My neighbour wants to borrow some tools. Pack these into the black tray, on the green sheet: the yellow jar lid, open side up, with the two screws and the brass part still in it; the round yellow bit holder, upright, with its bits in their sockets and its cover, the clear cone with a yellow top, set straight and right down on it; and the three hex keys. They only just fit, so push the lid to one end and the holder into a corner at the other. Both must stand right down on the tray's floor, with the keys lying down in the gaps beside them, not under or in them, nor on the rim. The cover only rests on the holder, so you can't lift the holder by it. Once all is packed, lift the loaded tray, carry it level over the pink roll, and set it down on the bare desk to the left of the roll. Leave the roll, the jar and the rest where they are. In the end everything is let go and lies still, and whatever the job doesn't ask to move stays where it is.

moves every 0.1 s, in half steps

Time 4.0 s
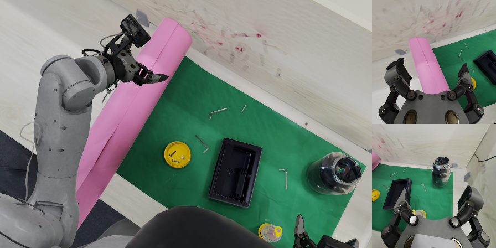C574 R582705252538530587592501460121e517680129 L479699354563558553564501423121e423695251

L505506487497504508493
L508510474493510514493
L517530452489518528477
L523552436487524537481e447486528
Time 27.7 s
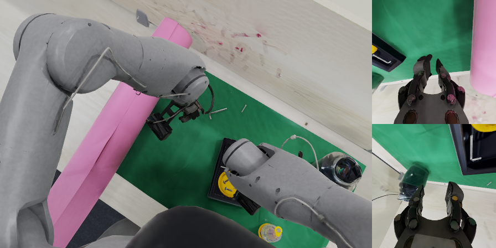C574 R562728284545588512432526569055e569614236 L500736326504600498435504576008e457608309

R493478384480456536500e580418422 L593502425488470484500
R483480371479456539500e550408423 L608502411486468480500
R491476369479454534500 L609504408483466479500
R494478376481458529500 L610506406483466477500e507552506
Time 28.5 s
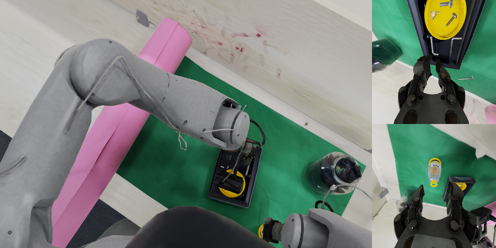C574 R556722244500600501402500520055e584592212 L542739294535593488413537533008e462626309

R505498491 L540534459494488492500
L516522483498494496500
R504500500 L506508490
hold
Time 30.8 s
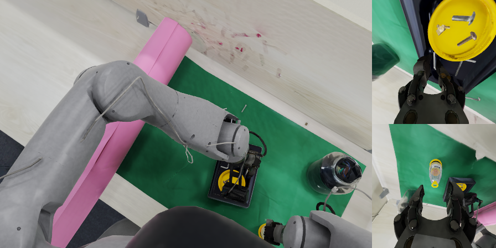C574 R556722243501600501402500520055e584591211 L546752290539591487413541528006e466637306

L498504501500500500492
hold
L497500504
L497500504
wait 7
L489498510504500514498
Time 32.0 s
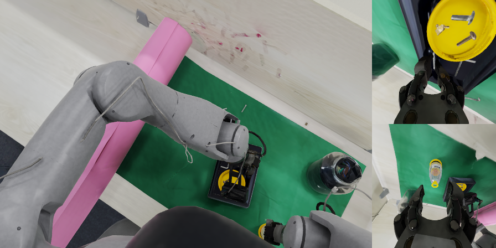C574 R556722243501600501402500520055e584591211 L545752291537592488412539528003e467637305

L481496520508498527498
L481496520511496532498
L481496516511496532498
L482496509510498526498
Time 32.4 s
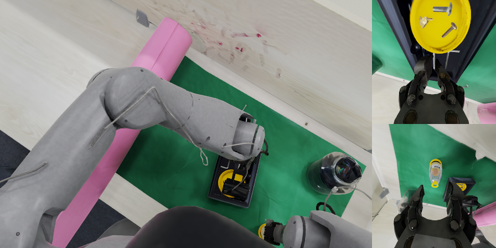C574 R556722243501600501402500520055e584591211 L539752295514599496405515528003e473634302

L484498508507498519498
L485500505505498515498
L493500503502500508498
L496498500502500504498
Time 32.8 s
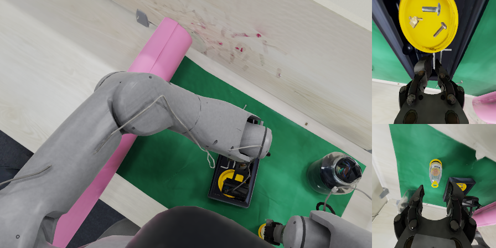C574 R556722243501600501402500520055e584591211 L536752296505600499404505528003e476634300

L494500505502500504498e514486491
L490500502500500504498e517484490
L489500505503500505498
L491500504503500505498
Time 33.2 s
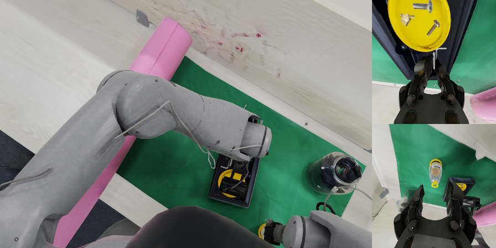C574 R556722243501600501402500520055e584591211 L533752297501600500404501527003e478632299

L496500500
L502500499500500500514
L502500499500500500506e508492494
Le508492494
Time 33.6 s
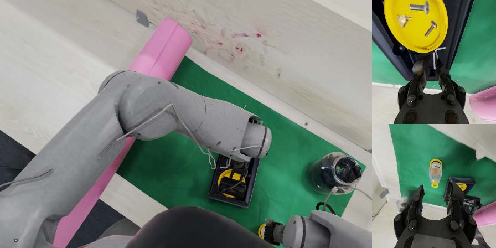C574 R556722243501600501402500520055e584591211 L532752297500600500404500528009e479631298

L504498498
L504498498
hold
hold
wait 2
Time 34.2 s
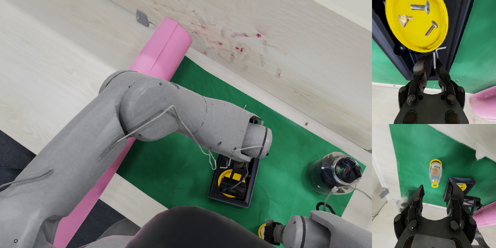C574 R556722243501600501402500520055e584591211 L533752297500600500404500528007e479630298

hold
hold
L501476502
L500454504500502500500
L496430533502522499500
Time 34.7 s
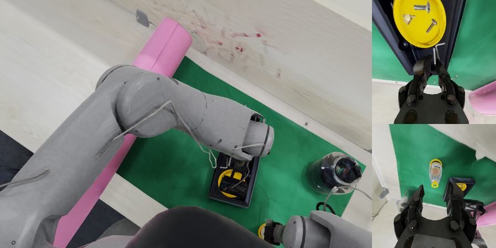C574 R556722243501600501402500520055e584591211 L533746298500600500405500531007e479626299

L486418555500540500500
L480446587502556499500
L477478600504566498500
L468508604504566503506
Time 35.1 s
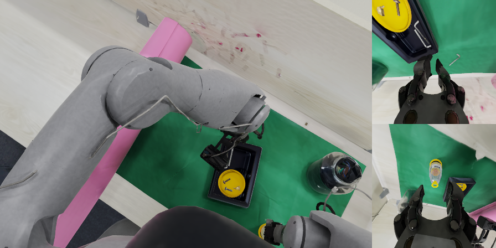C574 R556722243501600501402500520055e584591211 L530738313502600499427502569008e477617300

L469520603504566503506
L471536598504562503506
L471544589504560503500
L478546561503540501500
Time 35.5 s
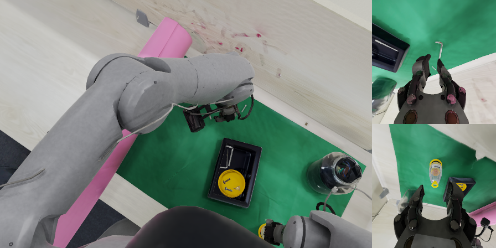C574 R556722243501600501402500520055e584591211 L525744332501600500464501593014e477625300

L486544536501520502500
L494528512501508502500
L495512504
hold
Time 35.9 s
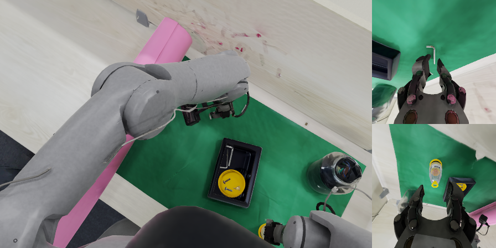C574 R556722243501600501402500520055e584591211 L524748334500600500470500595014e477631299

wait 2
L500510500
L500516500
L497518499
L498516501
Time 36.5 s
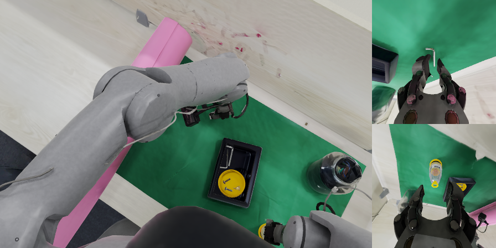C574 R556722243501600501402500520055e584591211 L523751335500600500470500595014e477634299

L500514500
L499514498
L497516499
L498510501
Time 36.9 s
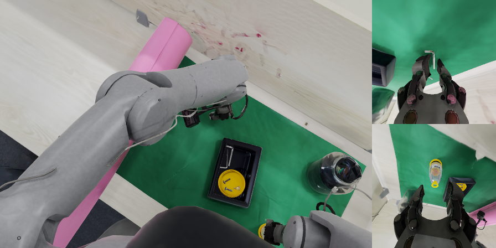C574 R556722243501600501402500520055e584591211 L524754335501600500470500595014e478637298

L500504500498500501486
L499502498498500501486
L498502496500500500495
hold
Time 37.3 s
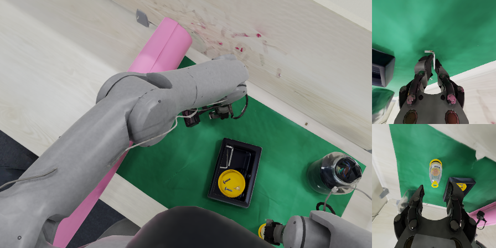C574 R556722243501600501402500520055e584591211 L524754335500600500470500595003e478637298

hold
hold
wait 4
L500480496500498500498
L501460493500494500498
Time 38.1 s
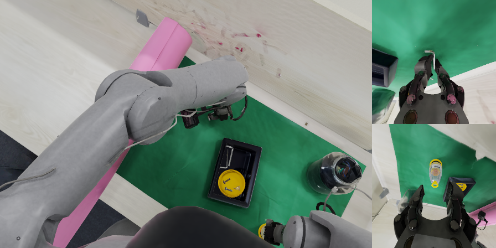C574 R556722243501600501402500520055e584591211 L523752333500600500469500595003e478634299

L515436471499472498498
L523426447501454497498
L531442421499444498498
L531460412499438498498
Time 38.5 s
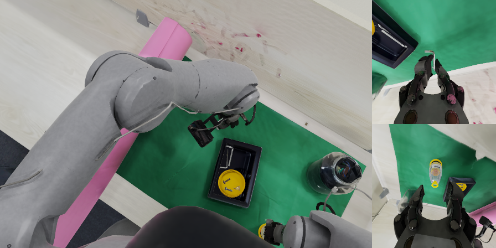C574 R556722243501600501402500520055e584591211 L526741322500600501437499578003e477621300

L531476408499438498498
L531484408499438498498
L529496411498438496498e489518510
L527504412496440497499e489532510
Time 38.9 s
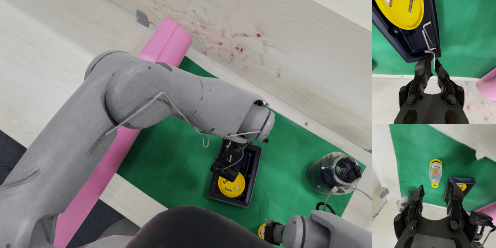C574 R556722243501600501402500520055e584591211 L532739305500600502409499540003e477620300

L519520433495460498498
L516528459497480499498
L507518486500490500498
L506504495e508498494
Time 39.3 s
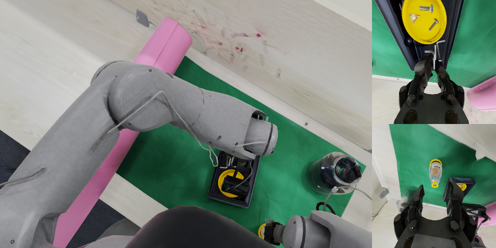C574 R556722243501600501402500520055e584591211 L534743297500600500404500527003e477626300

L504498503e506492495
L503496505
L504498503
L504498503
L503498501
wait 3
L500514500
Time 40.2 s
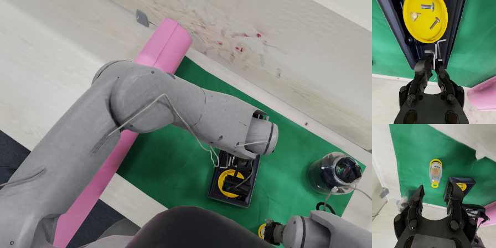C574 R556722243501600501402500520055e584591211 L534743297500600500404500526003e478625299

L500526500
L497530499
L498518501e515502486
L498514501e517496485
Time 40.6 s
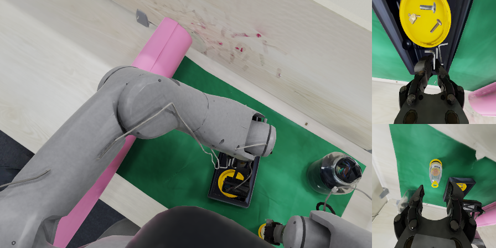C574 R556722243501600501402500520055e584591211 L534748297501600500404501526003e480627298

L498512505
L499514503
L499516498
L499516498
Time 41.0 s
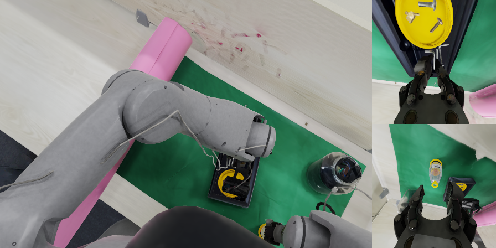C574 R556722243501600501402500520055e584591211 L535750297500600500404500526003e481629297

L497516499
L498510501
L498506501500500500514
L498502501500500500507e508494494
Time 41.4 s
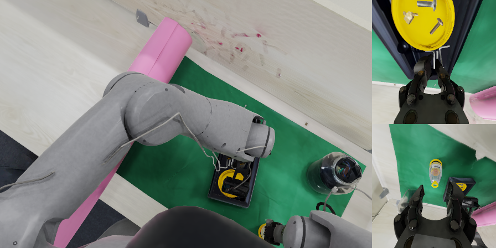C574 R556722243501600501402500520055e584591211 L535752297501600500403501526008e481630296

Le508494494
hold
hold
hold
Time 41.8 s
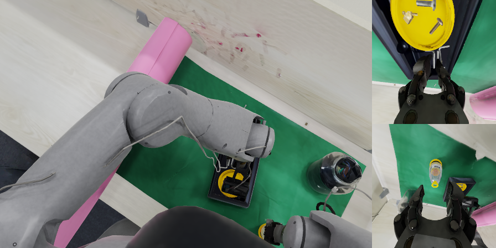C574 R556722243501600501402500520055e584591211 L534752297500600500404500526008e482629296

hold
hold
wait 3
R500506500 L491472504
R500512500 L480444509
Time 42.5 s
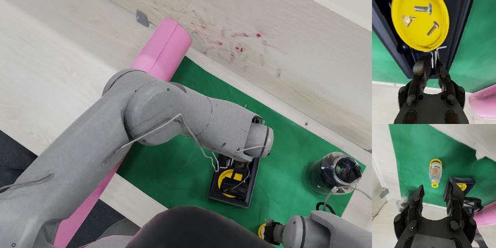C574 R556722244501600502402500520055e584592212 L533749297500600500404500527008e481626297

R500516500500502500500 L479434517
R500516500 L466446523
R501516497 L450456526
R501516497498502501500 L446462530
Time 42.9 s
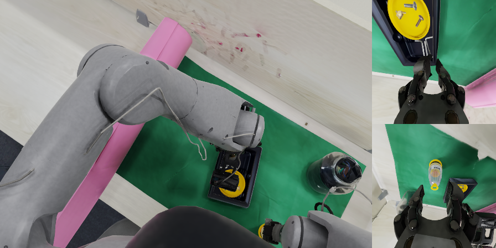C574 R556725244500600502402500521055e585594213 L525738301500600500404500526008e474615301

R501516497 L444468531502502499500
R499516498500502500500 L440474533
R499516498 L439478534
R501516497497502499500 L438480532
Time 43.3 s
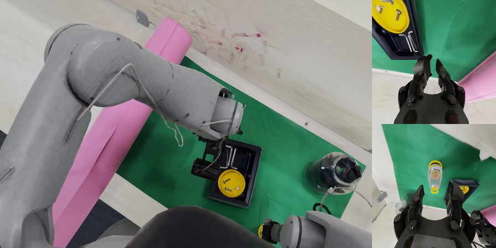C574 R556728244500600502402500522055e586597214 L513733307501600500404501527008e465607305

R501516497 L438484532
R499514498500502500500 L443488529
R499510498 L461492521501502502500
R501508497 L469500515
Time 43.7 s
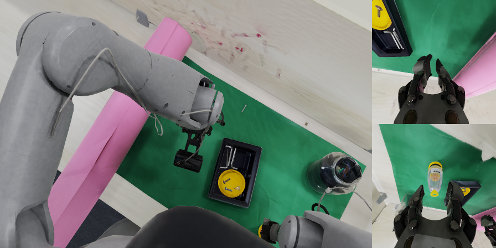C574 R556730244501600502402500522055e586598216 L503732311500600500404500528008e458604307

R502508499 L473508513
R500508500 L471510514
R499508498 L479508512
R499506498498502501500 L482506509
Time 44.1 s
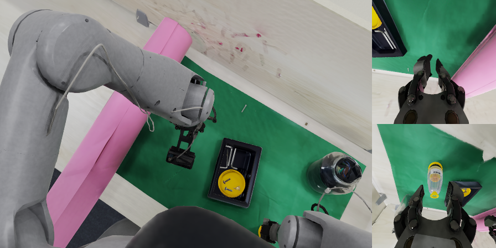C574 R556731244500600502403500523055e586599216 L499733314500600501404500528008e456603308

R501506497 L486506507
R501504497 L486506507
R499504498 L487506506
R499504498 L486506507
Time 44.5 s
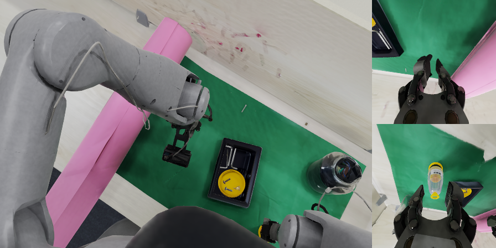C574 R557732244500600501403500523055e586600216 L496734315500600501404500528008e455604309

R499504498 L489504505e486506507
R499504498500500500460 L493502503e487506506
R500502500500500500460
R499502498500500500460
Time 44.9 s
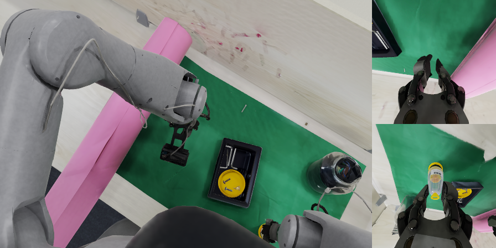C574 R556732244500600502403500523031e586600216 L495734316500600501404500528008e453604309

R499502498500500500469
R499502498500500500470
R499502498500500500470
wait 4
R499484498
R499468498
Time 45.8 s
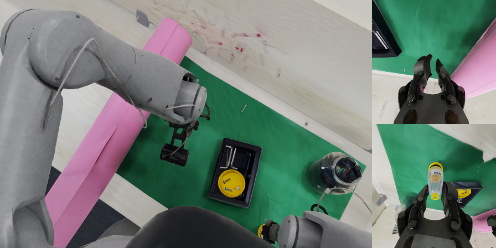C574 R556731243500600501403500523031e586599216 L495734316500600501404500528008e453604309

R501454502
R503450505
R508462525
R514474544
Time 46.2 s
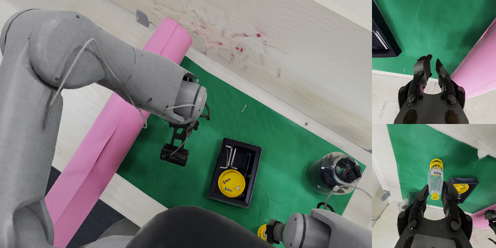C574 R557724245500600500403500524031e585594213 L495734316500600501404500528008e453604309

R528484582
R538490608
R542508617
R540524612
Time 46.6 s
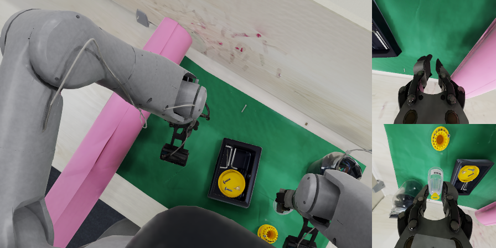C574 R565723265500600501403500524025e582597219 L495734316500600501404500528008e453604309

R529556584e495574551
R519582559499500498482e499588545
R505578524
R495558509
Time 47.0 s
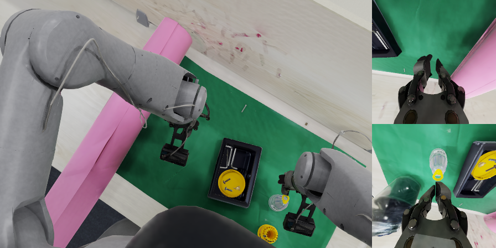C574 R569737275501600501403501524000e581610227 L495734316500600501404500528008e453604309

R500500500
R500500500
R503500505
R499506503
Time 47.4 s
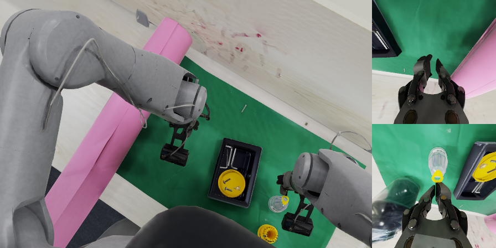C574 R568738274501600500403501524000e581612228 L495734316500600501404500528008e453604309

hold
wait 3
R500478504
R501456506
R495448489502490499514
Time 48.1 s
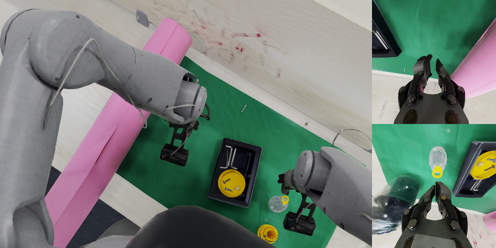C574 R568733274501600500402501522001e580608226 L495734316500600501404500528008e453604309

R487454468502482499510
R472458431500464500530
R464458406500452500523
R458470389500446500538
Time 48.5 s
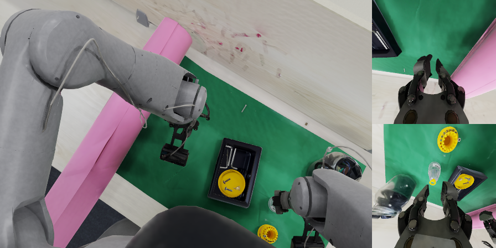C574 R562726260501600502400501494035e581598221 L495734316500600501404500528008e453604309

R459480386501446502526e506454457
R467520407498458501526e509496487
R475554434498470501514
R486564460498484501509
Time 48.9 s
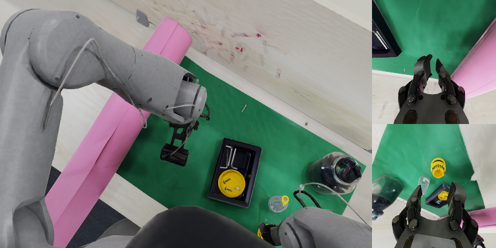C574 R557731244500600502406501466066e582596219 L495734316500600501404500528008e453604309

R491556477
R499532494
R501512497
hold
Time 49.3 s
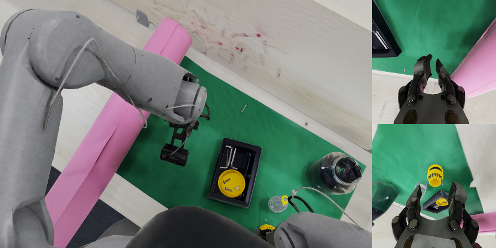C574 R556737243500600502406500465068e582602222 L495734316500600501404500528008e453604309

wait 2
R502514499
R502526499
R500530496
R501524497
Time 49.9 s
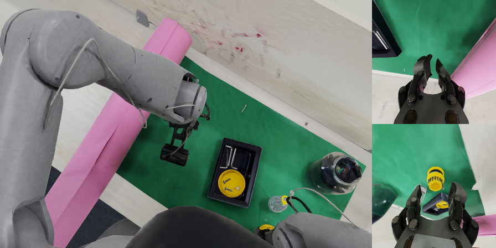C574 R556741243500600502406501465068e582605223 L495734316500600501404500528008e453604309

R501518497
R502516499
R502516499
R502516499
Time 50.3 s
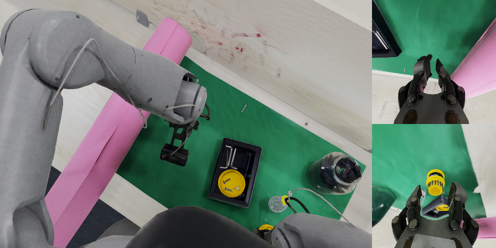C574 R556744242500600502406501465068e582608225 L495734316500600501404500528008e453605309

R502516499
R499510498
R499504498500500500460
R500500500500500500460
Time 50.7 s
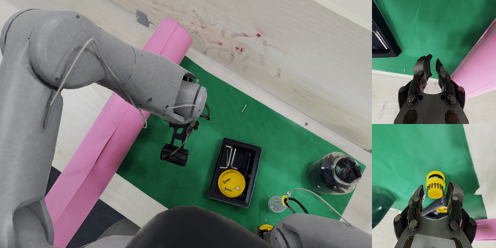C574 R556746242500600502406501465050e582609225 L495734316500600501404500528008e453605309

R500500500500500500460
R500500500500500500460
R500500500500500500460
R500500500500500500460
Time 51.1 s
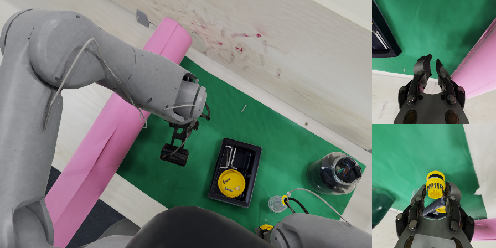C574 R556746242500600502406501465044e582609225 L495734316500600501404500528008e453605309

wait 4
R500490500
R500480500
R500482500
R499492503
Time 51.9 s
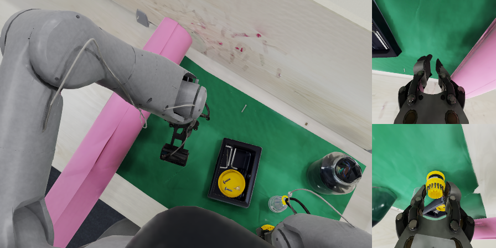C574 R557744242500600502406501465044e582607225 L495734316500600501404500528008e453605309

hold
hold
hold
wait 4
R497480504500502500490
